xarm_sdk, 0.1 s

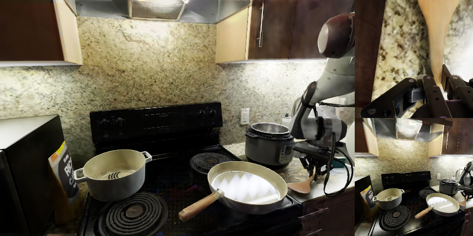R 353 -469 28, -3 -2 -100, 100 5 -3, 16. Camera -4 434 534, 86 -44 -26, -46 -89 -3
arm.set_servo_cartesian([352.9, -469.3, 27.6, -178.3, 1.0, 93.1])
arm.set_gripper_position(155)

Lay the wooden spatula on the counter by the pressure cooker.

arm.set_servo_cartesian([357.0, -469.4, 18.1, -179.9, 0.2, 93.6])
arm.set_gripper_position(2)
